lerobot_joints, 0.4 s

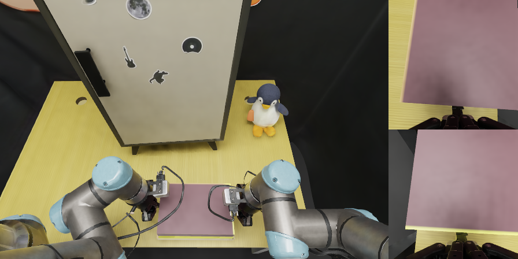R joints 91 -91 155 -153 -80 87, 258 -134 123, -1 18 -98, 100 6 0, 0. L joints 36 -86 155 -167 -95 -148, 269 133 124, 1 -17 -98, -100 -7 1, 0. Camera 79 -6 902, 53 2 -85, 1 -100 -1
{"right_j1.pos": 90.7, "right_j2.pos": -91.2, "right_j3.pos": 155.0, "right_j4.pos": -153.0, "right_j5.pos": -79.6, "right_j6.pos": 87.3, "right_grip.pos": 0, "left_j1.pos": 35.9, "left_j2.pos": -86.4, "left_j3.pos": 154.8, "left_j4.pos": -166.8, "left_j5.pos": -95.4, "left_j6.pos": -148.2, "left_grip.pos": 0}

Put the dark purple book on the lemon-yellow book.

{"right_j1.pos": 90.9, "right_j2.pos": -89.8, "right_j3.pos": 155.3, "right_j4.pos": -155.0, "right_j5.pos": -79.1, "right_j6.pos": 87.0, "right_grip.pos": 0, "left_j1.pos": 35.6, "left_j2.pos": -85.2, "left_j3.pos": 155.4, "left_j4.pos": -169.5, "left_j5.pos": -95.8, "left_j6.pos": -149.0, "left_grip.pos": 0}
